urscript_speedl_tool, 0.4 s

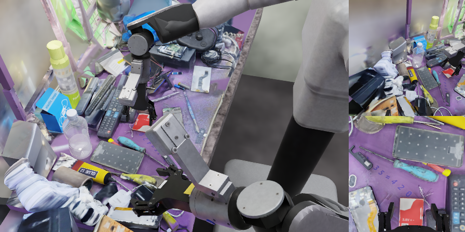R -119 763 684, -8 95 -30, -97 0 24, 70. L -49 528 302, -64 59 49, 60 -1 80, 70. Camera 818, 0 74 68, 100 1 0

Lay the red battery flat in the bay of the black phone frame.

speedl(in_tool([-0.006, 0.000, 0.016, 0.02, -0.03, 0.01]), a=5) # right
rq_move(0) # right
speedl(in_tool([0.000, 0.000, 0.000, 0.00, 0.00, 0.00]), a=5) # left
rq_move(0) # left
